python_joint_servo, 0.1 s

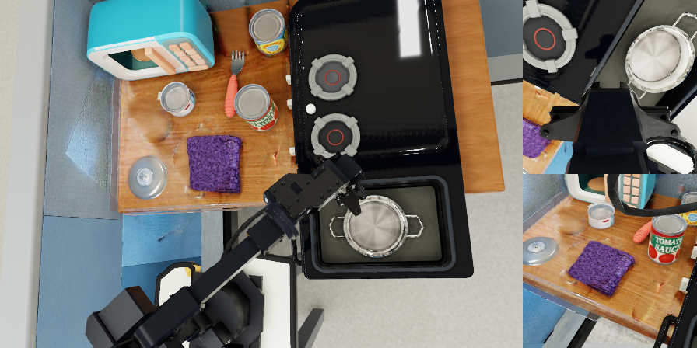R joints -45 6 14 2 71 9, 219 -218 115, -1 0 -100, -82 -58 1, 22. Camera 151 -251 724, 14 25 -96, 4 -97 -25
arm.servo_j([-0.790, 0.105, 0.241, 0.027, 1.238, 0.163])
arm.gripper.move(0.022)

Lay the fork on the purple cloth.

arm.servo_j([-0.578, 0.117, 0.185, 0.036, 1.265, 0.163])
arm.gripper.move(0.031)
